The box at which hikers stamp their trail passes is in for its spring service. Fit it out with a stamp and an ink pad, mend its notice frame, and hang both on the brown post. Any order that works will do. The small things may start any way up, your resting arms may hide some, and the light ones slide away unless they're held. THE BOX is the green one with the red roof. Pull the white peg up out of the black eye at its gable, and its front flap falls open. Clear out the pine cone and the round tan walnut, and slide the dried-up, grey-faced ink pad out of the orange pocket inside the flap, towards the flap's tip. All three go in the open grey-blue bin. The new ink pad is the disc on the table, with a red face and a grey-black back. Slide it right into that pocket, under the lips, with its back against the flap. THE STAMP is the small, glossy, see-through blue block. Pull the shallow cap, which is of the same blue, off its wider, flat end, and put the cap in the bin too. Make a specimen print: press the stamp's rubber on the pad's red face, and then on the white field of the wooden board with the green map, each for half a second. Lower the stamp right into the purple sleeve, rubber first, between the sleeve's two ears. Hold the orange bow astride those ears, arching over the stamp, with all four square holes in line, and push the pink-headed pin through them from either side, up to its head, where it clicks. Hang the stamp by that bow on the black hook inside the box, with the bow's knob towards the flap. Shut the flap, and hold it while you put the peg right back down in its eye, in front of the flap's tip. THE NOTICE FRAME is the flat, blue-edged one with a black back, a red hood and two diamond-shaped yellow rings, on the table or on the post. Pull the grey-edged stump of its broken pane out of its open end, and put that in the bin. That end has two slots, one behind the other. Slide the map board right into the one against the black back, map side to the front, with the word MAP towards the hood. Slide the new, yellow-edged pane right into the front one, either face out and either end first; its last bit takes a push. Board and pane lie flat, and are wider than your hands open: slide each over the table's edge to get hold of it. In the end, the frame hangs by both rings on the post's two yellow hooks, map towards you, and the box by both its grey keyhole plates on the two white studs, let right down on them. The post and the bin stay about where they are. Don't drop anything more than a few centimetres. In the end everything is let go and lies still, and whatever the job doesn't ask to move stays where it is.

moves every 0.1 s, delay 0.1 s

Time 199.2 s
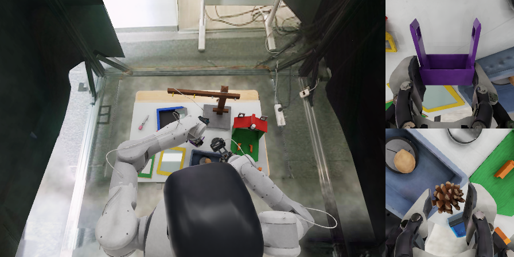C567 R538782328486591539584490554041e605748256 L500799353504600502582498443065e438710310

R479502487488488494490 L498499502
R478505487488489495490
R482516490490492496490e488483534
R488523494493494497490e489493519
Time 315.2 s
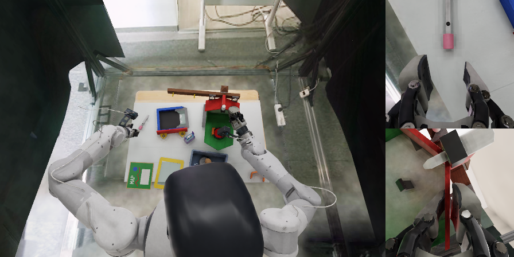C567 R545752387458473587544410494006e610740270 L416799375525584548590498456043e387694287

R499506499
R499505499
R499505499
R499505499
R499505499
R499505499
R499505499
R499504500
R499504500
R499504500499500500521
R499504500499500500521
R500503500500500500516
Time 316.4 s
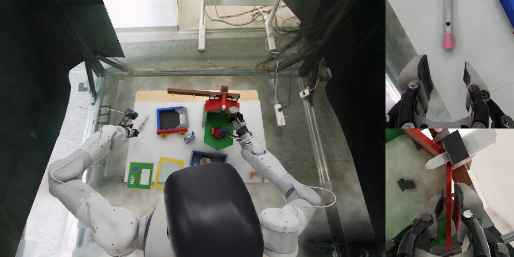C567 R545753386457474587544410494016e609740270 L416799375525584548590498456043e387694287

hold
hold
hold
hold
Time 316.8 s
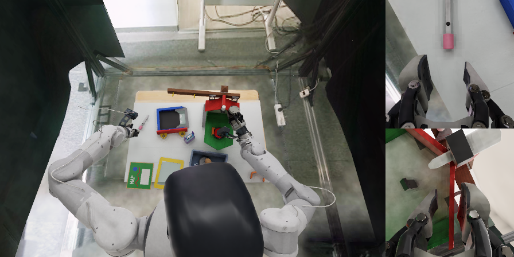C567 R545754387458474587544410494026e609740270 L416799375525584548590498456043e387694287

R508503487499501500500
R515508475
R518511469498501500500
R511507480
R511507483493504503500
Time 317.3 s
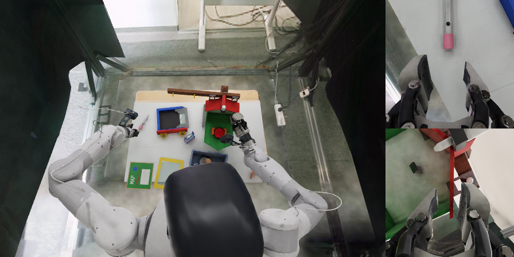C567 R550757377459475588544410495026e615738263 L416799375525584548590498456043e387694287

R515508479488509506500
R513509478486509506500
R510507481485509506500e510494481
R510505484486509506505e508495483
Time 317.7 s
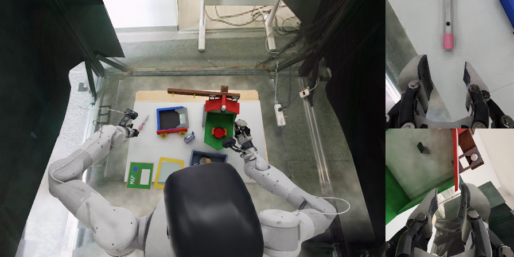C567 R555761370472489595551414505026e620734257 L416799375525584548590498456043e387694287

R510505484486509507505
R510506485486509507505
R509505485486509506500
R509506485486509506500
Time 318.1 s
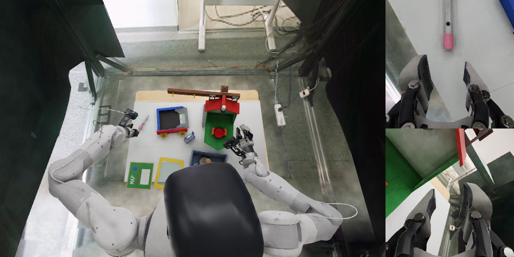C567 R559764363486507599561422514031e622732252 L416799375525584548590498456043e387694287

R509505485487509506500
R510505485487510506500
R510504486486510507500
R509504486486509507505
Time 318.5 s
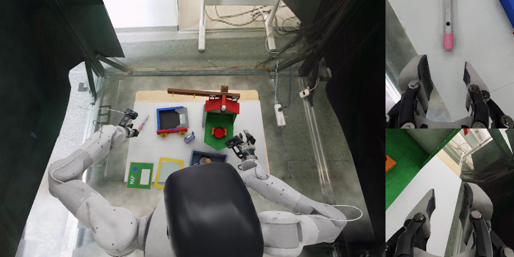C567 R563767357499528596571433520032e624730250 L416799375525584548590498456043e387694287

R510503486487509506505e501500495
R510504486487509506505e500502495
R509505486486510506500
R509504486487510506500
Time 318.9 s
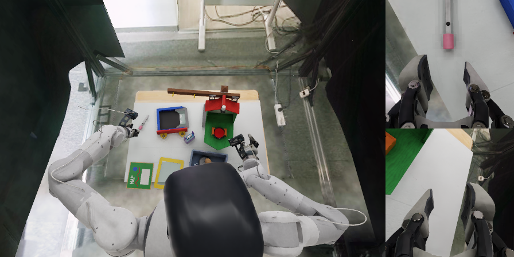C567 R567770350509548587580445522038e625729249 L416799375525584548590498456043e387694287

R509503487488510507500
R510503488487509506500
R511503488487509506500
R511502489487510506505
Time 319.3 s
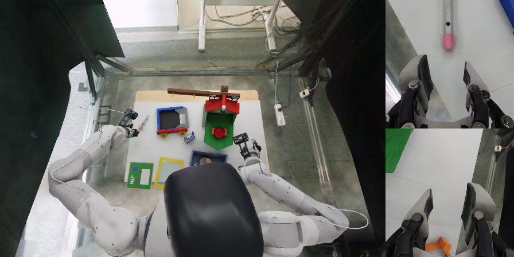C567 R571774344514567573588458521038e625729250 L416799375525584548590498456043e387694287

R511503488487510506505e498503502
R510502489488510506505e498503502
R511505487487510506500
R512505488487510506500
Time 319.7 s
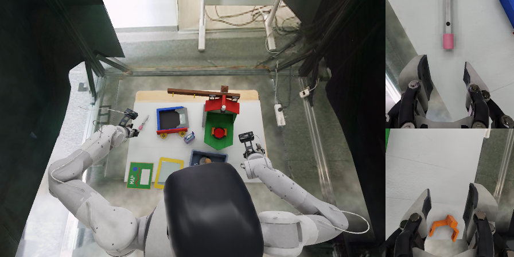C567 R574776338517580558594469516043e624729251 L416799375525584548590498456043e387694287

R512504489487510506500
R512504489487511506500
R512504489487511506500e508483511
R512505489486510506506e512475513
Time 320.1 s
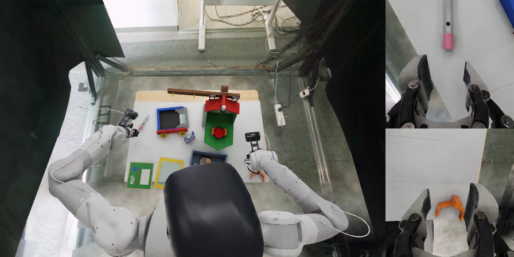C567 R578779331514593534599484505045e625728253 L416799375525584548590498456043e387694287

R516504490487510504506
R515505489487510504505
R514506487486510505500
R510502494492506502500
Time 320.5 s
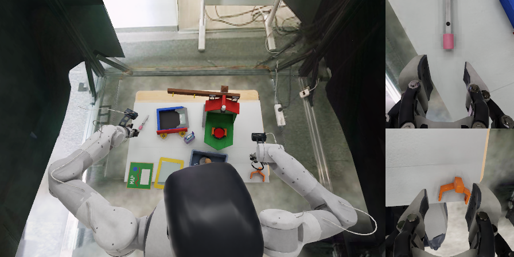C567 R582782326507599512600493493051e628720257 L416799375525584548590498456043e387694287

R510502495494505502500
R507503491491506504500
R510503492492507503500e504489503
R507501497496504501500
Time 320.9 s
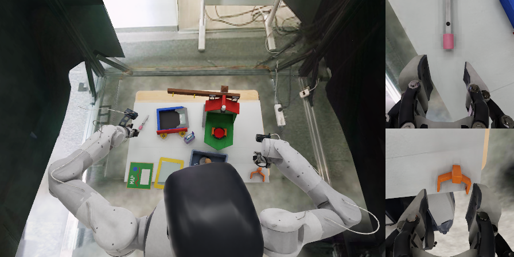C567 R585784322502600499599498485051e630717258 L416799375525584548590498456043e387694287

R507501498497503500500
R505502496495503501500
R505502495494504502500e502491504
R506502495495504502500
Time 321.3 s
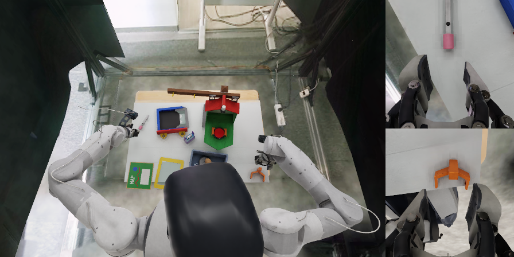C567 R586785321500600494598499481051e630715259 L416799375525584548590498456043e387694287

R508502497496504501500
R505501497496503501500
R503500498
Re502494501
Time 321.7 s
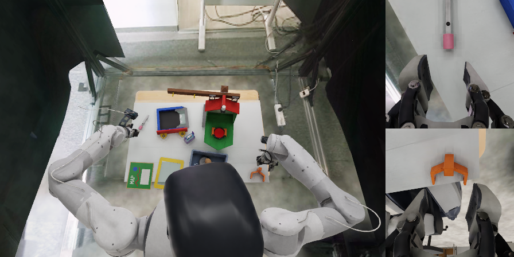C567 R588786319497599487597500476051e631713259 L416799375525584548590498456043e387694287

Re502494501
R503499501
R501499501
hold
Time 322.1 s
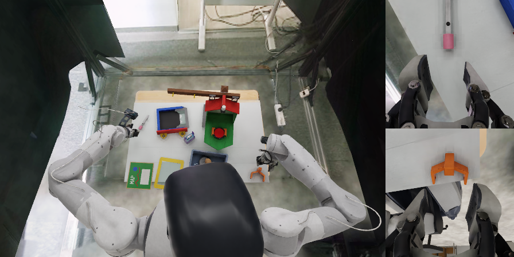C567 R588786319496599486597500476051e631712260 L416799375525584548590498456043e387694287

hold
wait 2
R500511499500500500489
R499521497500500500489
R498523494500500500493
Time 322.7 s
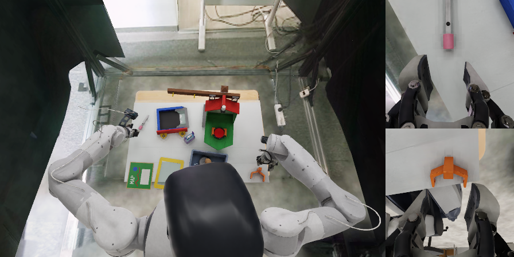C567 R588788319497599487597500476045e631712260 L416799375525584548590498456043e387694287

R498519495
R498513496
R498511497e500498504
R499510498e500497504
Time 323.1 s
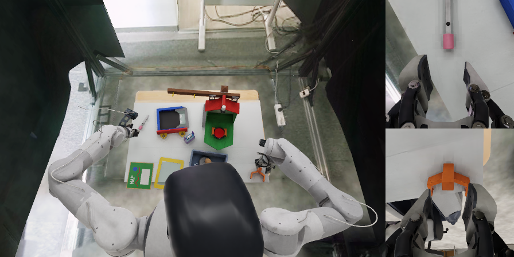C567 R587795318497599487597500476041e630714259 L416799375525584548590498456043e387694287

R502508499
R501507499
R499507499
R498508498
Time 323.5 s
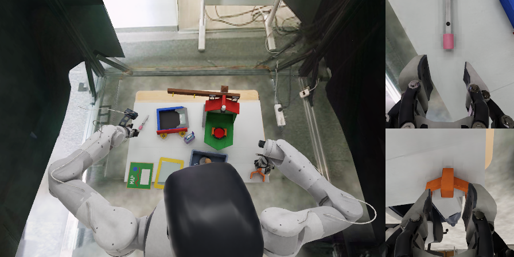C567 R588798317497599487597500475041e630714260 L416799375525584548590498456043e387694287

R498507498
R499504498499500500460
R499502499499500500460
R499501500500500501474
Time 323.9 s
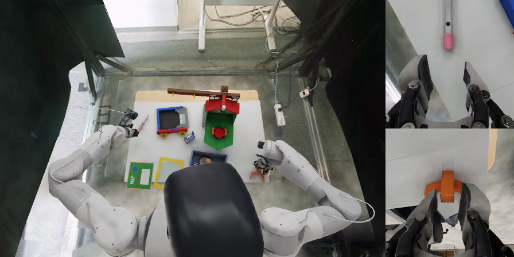C567 R587800317497599487597500475022e630715260 L416799375525584548590498456043e387694287

R499500500500500501485
R500500500500500500485
R500500500500500500485
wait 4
R497481503503497501490
R494462506507495503490
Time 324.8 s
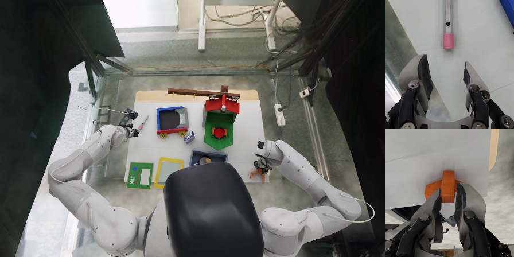C567 R587800317496599487597500475016e630715260 L416799375525584548590498456043e387694287

R490464513512493505490
R488476516515491506490
R486481513515491506490
R487481512515491506490
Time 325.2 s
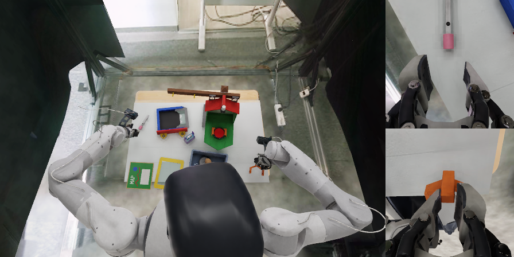C567 R583787322490599504599511488016e633708255 L416799375525584548590498456043e387694287

R487482512515490506490
R487482512515491505490
R486482512514491506490
R486482512514491506490
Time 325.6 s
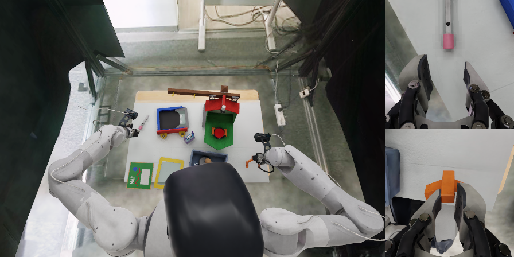C567 R577779328479595524598520505016e635701250 L416799375525584548590498456043e387694287

R486483513515491505490
R483483511515491506490
R479485510514491506490
R477486509514491505490
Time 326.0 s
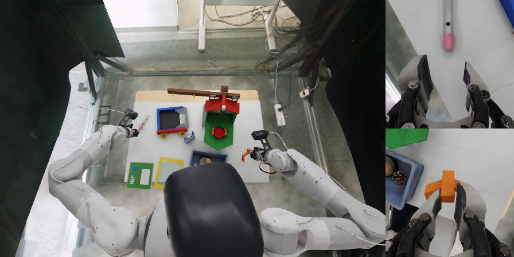C567 R571772333467585542594525523016e636696247 L416799375525584548590498456043e387694287

R471488508515492504490
R468490507514493504490
R475494502508495504490
R475497501507496503490
